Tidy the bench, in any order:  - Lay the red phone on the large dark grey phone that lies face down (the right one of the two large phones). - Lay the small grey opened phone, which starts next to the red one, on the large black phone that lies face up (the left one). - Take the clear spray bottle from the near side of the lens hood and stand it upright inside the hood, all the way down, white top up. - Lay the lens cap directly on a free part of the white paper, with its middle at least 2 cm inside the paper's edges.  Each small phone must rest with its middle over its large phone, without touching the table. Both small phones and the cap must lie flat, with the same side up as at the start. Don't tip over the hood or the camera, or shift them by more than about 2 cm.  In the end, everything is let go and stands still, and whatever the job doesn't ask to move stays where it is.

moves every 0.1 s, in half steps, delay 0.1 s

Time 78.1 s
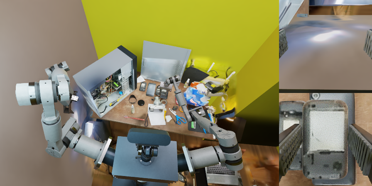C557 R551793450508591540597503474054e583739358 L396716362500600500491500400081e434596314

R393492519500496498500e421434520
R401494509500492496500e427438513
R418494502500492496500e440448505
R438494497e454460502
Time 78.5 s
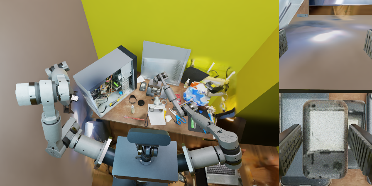C557 R531792453509591540598500478054e569727361 L396716362500600500491500400081e434596314

R462494496500496500500e472476501
R484498499e490490500
hold
hold
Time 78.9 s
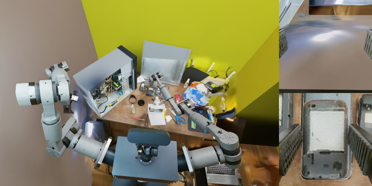C557 R527792452508591540598500480054e565724361 L396716362500600500491500400081e434596314

hold
hold
R502508498
R506516498
R504516500
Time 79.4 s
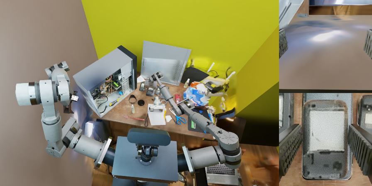C557 R526792452508591541598501480054e565724361 L396716362500600500491500400081e434596314

R506518498e518496511
R504510498e521490515
R508506502
R504504504
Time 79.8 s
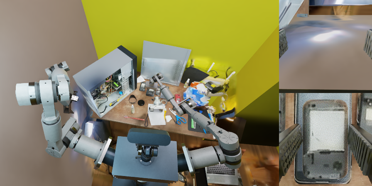C557 R528796452508591540598500480054e568724362 L396716362500600500491500400081e434596314

R500506500
R500506500
R500504500500500500516e510486510
R500502500500500500516e513484513
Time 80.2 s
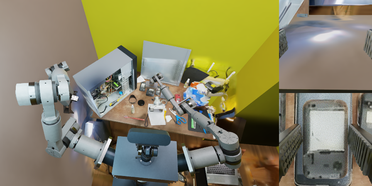C557 R527796452508591541598501480054e568724363 L396716362500600500491500400081e434596314

R504500502500500498514
R502500500500500498506
R500488500
R500476500
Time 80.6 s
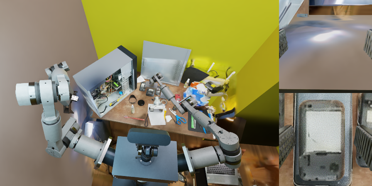C557 R528796452509591540598500480068e570722364 L396716362500600500491500400081e434596314

R500472502
R500470502
R500482500e511484513
R500496500e512488511
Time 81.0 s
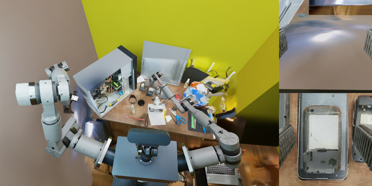C557 R527791452508591540598501480068e571721365 L396716362500600500491500400081e434596314

R504500502
hold
hold
hold
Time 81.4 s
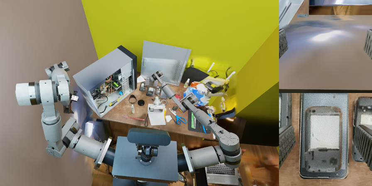C557 R528791452508591540598500480068e573720366 L396716362500600500491500400081e434596314

hold
R512500503500502502500e512504503
R544500508498504508500e550516510
R584502510493502512500e593528516
R622506502491500512500e632536512
R641506481491498512500e658538503
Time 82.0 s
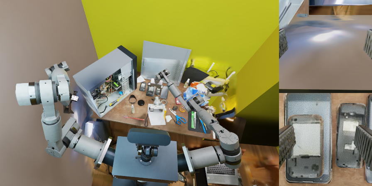C557 R538790453502593538598506479068e586723368 L396716362500600500491500400081e434596314

R646506453490490508500e671532490
R637508428488484503500e665520476
R620510416486482499500e646510469
R594510418488484497500e612502469
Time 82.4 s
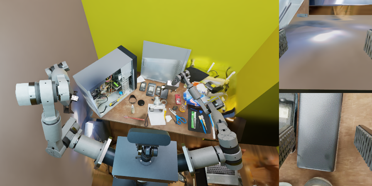C557 R565791441494595529599511487068e617729366 L396716362500600500491500400081e434596314

R559508445492490498500e569500477
R525504477e526500491
R506500496
hold
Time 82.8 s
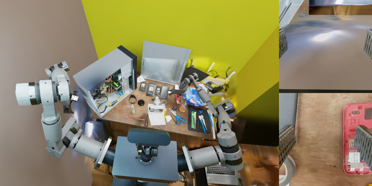C557 R576793432494597524599509492068e631730361 L396716362500600500491500400081e434596314

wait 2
R502512498
R506524496
R510526496
R508522496
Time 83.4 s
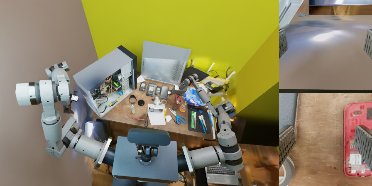C557 R577795431493597524599509493068e632731361 L396716362500600500491500400081e434596314

R504516498
R500512498
R500510498
R500508500
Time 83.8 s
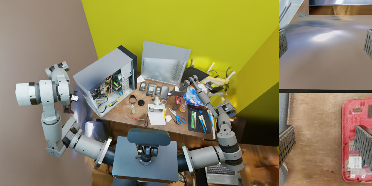C557 R577798431493597524599509493068e632732360 L396716362500600500491500400081e434596314

R500506500
R500506500
R488504499
R476502501
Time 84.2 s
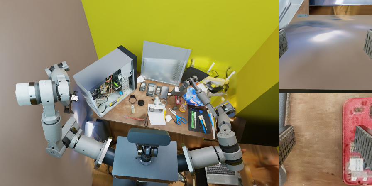C557 R577799431493597524599509493068e631733359 L396716362500600500491500400081e434596314

R472500503
R470500503
R470500501
R482500501
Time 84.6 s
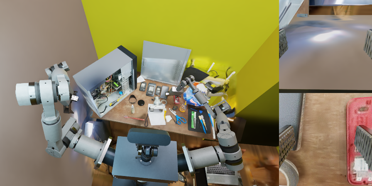C557 R571799432494597525599508493068e627733361 L396716362500600500491500400081e434596314

R482500501
R476500501
R470502501
R472500503
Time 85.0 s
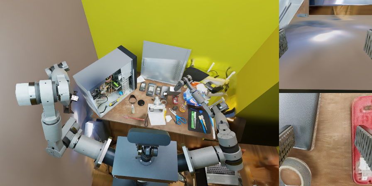C557 R567799432494597525599508493068e624733362 L396716362500600500491500400081e434596314

R474500503
R482500499
R492490500500498496500
R498480500500496494500
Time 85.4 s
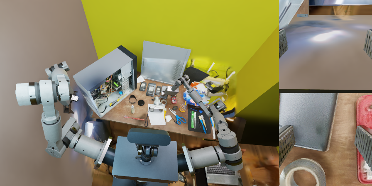C557 R563799432494597524599508493069e620732363 L396716362500600500491500400081e434596314

R508478498500496494500
R520480499500496494500
R524482497500496494500
R524484497500496494500
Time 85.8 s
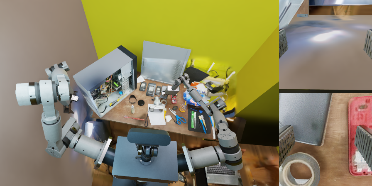C557 R565796432498597524600504496069e620730365 L396716362500600500491500400081e434596314

R524484497500496494500
R516488499
R506496500
hold
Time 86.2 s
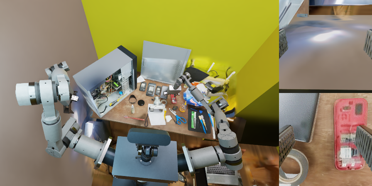C557 R569793431500597524600500498069e623728365 L396716362500600500491500400081e434596314

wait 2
R510506498500498500496
R520512497
R526514497500498500500
R526516497
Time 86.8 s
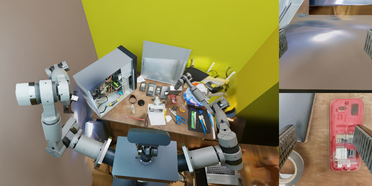C557 R571794431500597524600500500065e625729364 L396716362500600500491500400081e434596314

R526516497498498500500
R524516495498496500500
R522512497
R520512497
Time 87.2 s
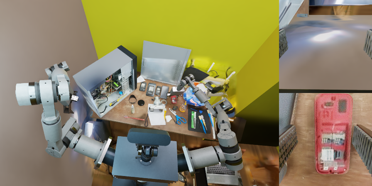C557 R576797430499597523600500502064e629730362 L396716362500600500491500400081e434596314

R512508499
R504510500
R500514500
R500516498
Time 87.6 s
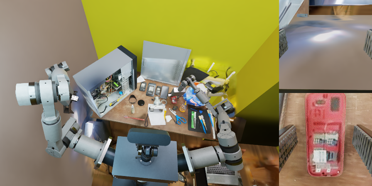C557 R578799430499597524600501502064e631730361 L396716362500600500491500400081e434596314

R500512498
R500506500500498500494
R500504500500498500494
R500504500500500500489
